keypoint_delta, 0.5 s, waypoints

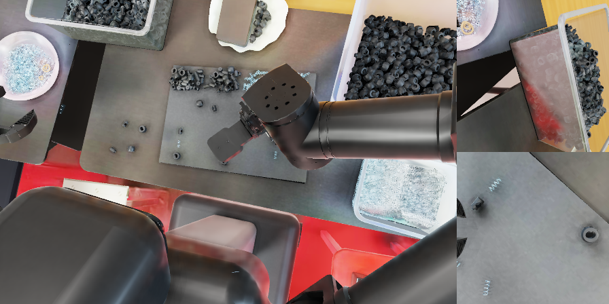R -28 800 136, 1 100 0, -57 0 82, 19. L -580 724 203, 46 57 68, 83 1 -56, 94. Camera 850, -16 98 10, 99 16 0

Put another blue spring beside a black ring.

R497505542478499489516499512
